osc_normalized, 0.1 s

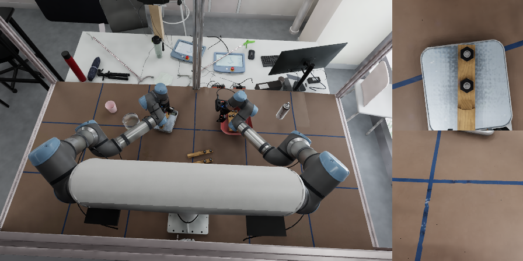R 678 -175 87, -2 41 -91, 100 4 -1, 88. L 683 212 106, 0 0 -100, 33 94 0, 42. Camera -155 -25 1609, 42 0 -91, 4 -100 2

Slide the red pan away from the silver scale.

[0.000, 0.000, 0.000, 0.000, 0.000, 0.000, -1.00, 0.000, 0.000, 0.000, 0.000, 0.000, 0.000, 0.05]
